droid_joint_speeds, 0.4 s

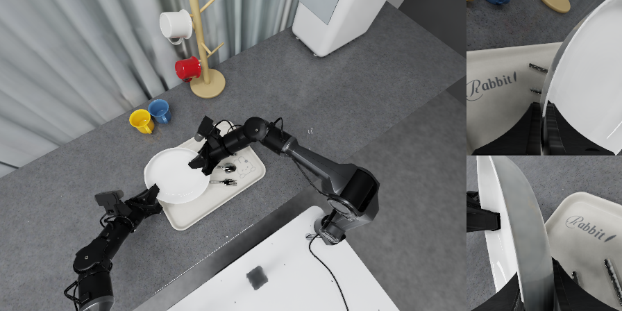R joints 19 99 -87 57 54 -37, 393 -24 155, 29 81 -52, 63 -57 -53, 13. L joints -4 91 -65 -76 46 60, 394 117 137, 50 -72 -48, -51 -70 51, 5. Camera 155 -4 760, 29 -20 -93, -56 -83 0

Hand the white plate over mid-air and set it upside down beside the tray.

[0.01, 0.00, 0.01, 0.00, -0.01, 0.00, 1.00, -0.01, -0.01, 0.00, 0.02, -0.03, -0.02, 0.62]
